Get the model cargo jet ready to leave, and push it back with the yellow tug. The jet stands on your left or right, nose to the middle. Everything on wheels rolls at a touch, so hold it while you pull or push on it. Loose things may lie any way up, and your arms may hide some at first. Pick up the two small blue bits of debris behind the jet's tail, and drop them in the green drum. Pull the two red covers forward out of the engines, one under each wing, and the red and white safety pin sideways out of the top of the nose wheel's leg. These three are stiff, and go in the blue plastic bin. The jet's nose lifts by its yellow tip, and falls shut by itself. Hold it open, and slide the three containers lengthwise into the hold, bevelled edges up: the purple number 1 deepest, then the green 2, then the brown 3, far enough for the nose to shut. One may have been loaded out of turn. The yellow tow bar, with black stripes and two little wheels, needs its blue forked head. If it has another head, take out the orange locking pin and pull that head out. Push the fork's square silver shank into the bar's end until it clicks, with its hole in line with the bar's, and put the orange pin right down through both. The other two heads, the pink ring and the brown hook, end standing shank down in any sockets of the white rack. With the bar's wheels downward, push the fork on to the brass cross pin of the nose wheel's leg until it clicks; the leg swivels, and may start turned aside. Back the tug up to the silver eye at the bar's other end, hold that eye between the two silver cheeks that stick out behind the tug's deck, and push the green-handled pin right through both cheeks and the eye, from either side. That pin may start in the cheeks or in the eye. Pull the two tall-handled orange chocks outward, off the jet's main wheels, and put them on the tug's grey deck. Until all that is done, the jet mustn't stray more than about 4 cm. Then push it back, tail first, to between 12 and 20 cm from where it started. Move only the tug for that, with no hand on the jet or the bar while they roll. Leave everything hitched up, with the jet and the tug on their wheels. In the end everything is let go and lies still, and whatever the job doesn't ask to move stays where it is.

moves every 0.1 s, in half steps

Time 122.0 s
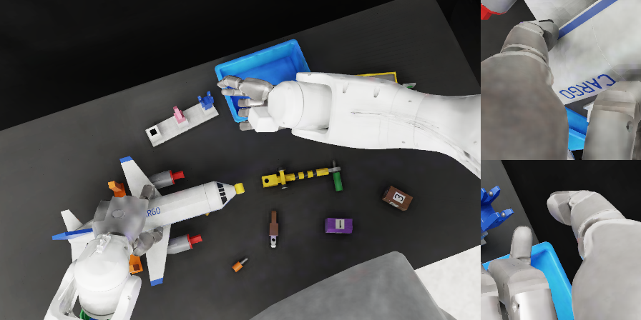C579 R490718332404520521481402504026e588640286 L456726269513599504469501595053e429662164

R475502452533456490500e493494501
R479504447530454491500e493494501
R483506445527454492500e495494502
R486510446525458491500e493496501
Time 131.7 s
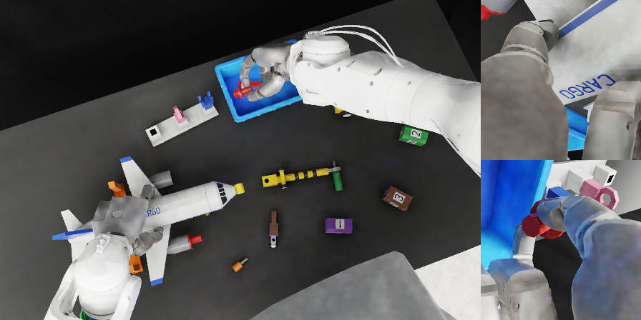C579 R503727336456582463511464407012e583636287 L456726269513599504469501595053e429662164

R535568519501518498491e499542493
R517534507498508499491e500522496
R502504501
hold
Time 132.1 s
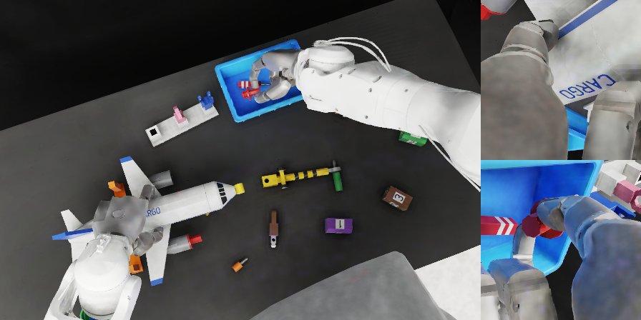C579 R507734337455582465505463407012e583641286 L456726269513599504469501595053e429662164

hold
hold
R499512502
R500524500
R500522496
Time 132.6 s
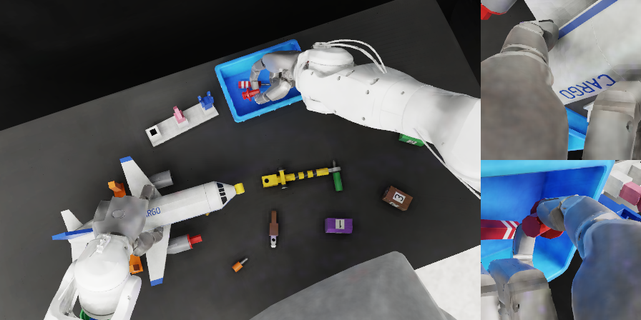C579 R507736338455582465505464407012e582643285 L456726269513599504469501595053e429662164

R499520497
R499522497
R499516497
R501506498500500500520
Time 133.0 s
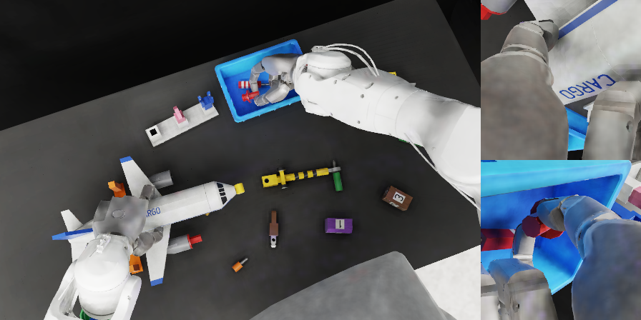C579 R507740338454582466505464407013e580646284 L456726269513599504469501595053e429662164

R501502498500500500520
R500500500501500498512
hold
hold
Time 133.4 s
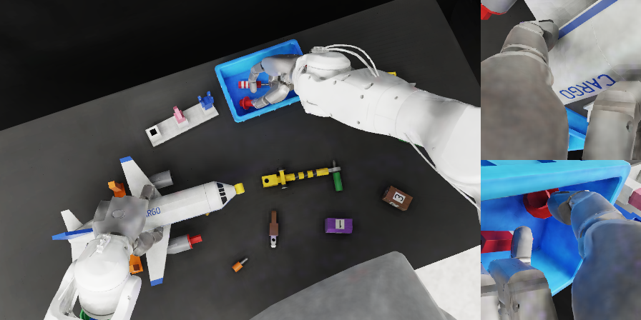C579 R507740337455582466505464407026e580646285 L456726269513599504469501595053e429662164

hold
hold
R500488500
R500476500
R503472503
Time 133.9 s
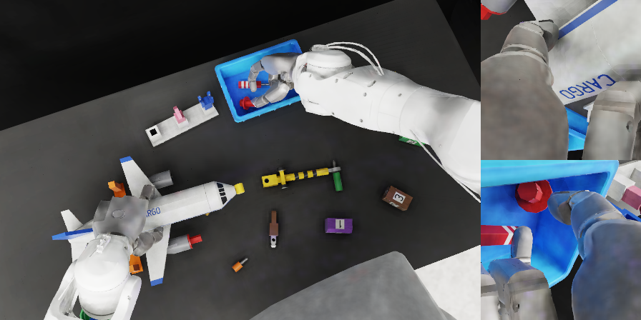C579 R506737337455582466505464407026e582643285 L456726269513599504469501595053e429662164

R501476503
R501476503
R502474501
R501472503
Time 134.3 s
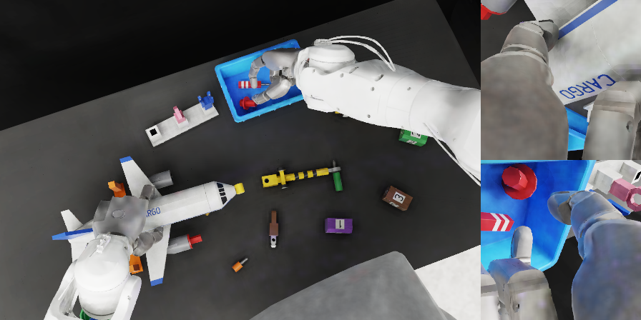C579 R507731337455583466505464407026e584639287 L456726269513599504469501595053e429662164

R499484502
R500496500
hold
hold
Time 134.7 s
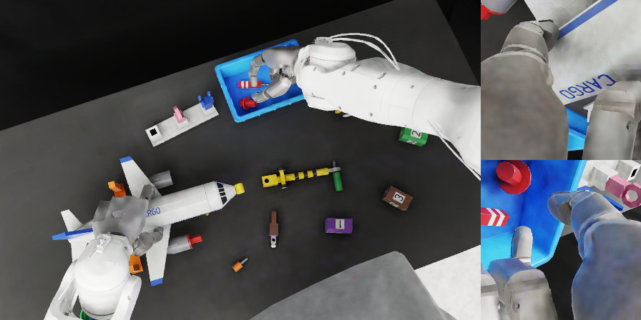C579 R507730337455583466505464407026e585637287 L456726269513599504469501595053e429662164

hold
R504494500e508494501
R512480492502500501500e523478503
R522464485e539460506
R528456481504500502500e546454505
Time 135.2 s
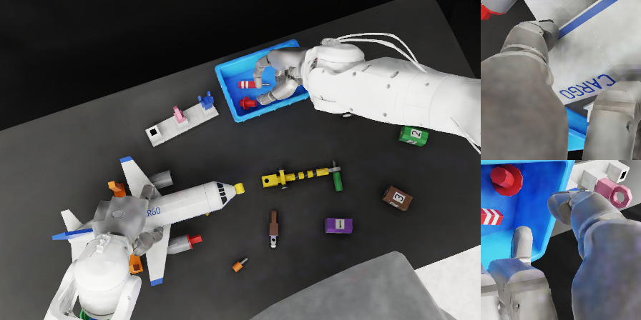C579 R510725334455583466505465407026e590633288 L456726269513599504469501595053e429662164

R524458480e543458501
R517472486e529472499
R508488497e511490500
hold
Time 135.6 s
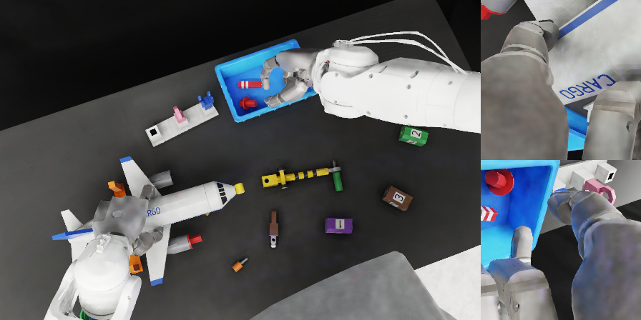C579 R512720332454583467505466406026e596628288 L456726269513599504469501595053e429662164

hold
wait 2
R498504488496502505500e504506500
R497514462485510509500e519514497
R496524429473522512500e533522495
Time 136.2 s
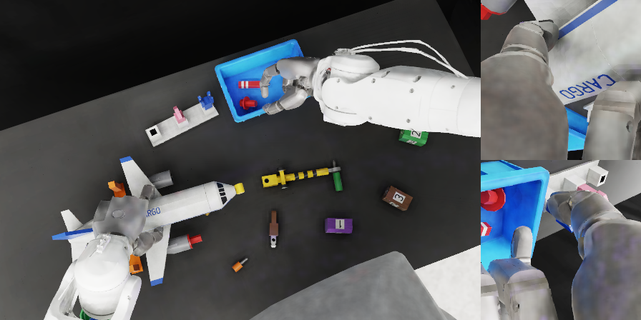C579 R512722326448578464502458409026e599630287 L456726269513599504469501595053e429662164

R500526400462532516500e546528489
R506520381453538517500e556532485
R510512370449542513500e563532479
R517500366446542509500e563530475
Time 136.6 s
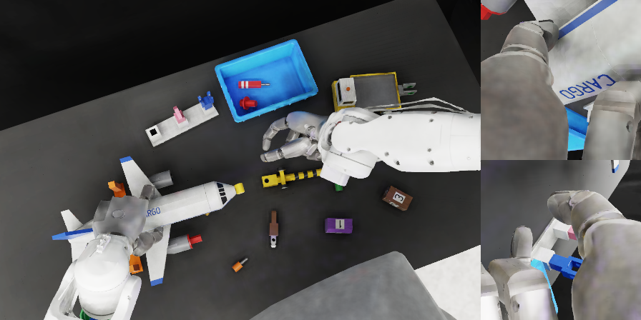C579 R513724298429556458484428432026e610636283 L456726269513599504469501595053e429662164

R522488368446538505500e563526470
R523482377448534499500e557522470
R524478395455528498500e547516472
R520480419467518497500e535510478
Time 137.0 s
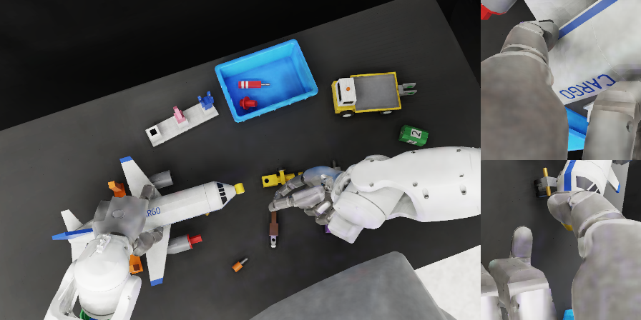C579 R517720273419540458472410468026e622640278 L456726269513599504469501595053e429662164

R512488453480510496500e521506487
R505496483492504499500e509502495
hold
hold
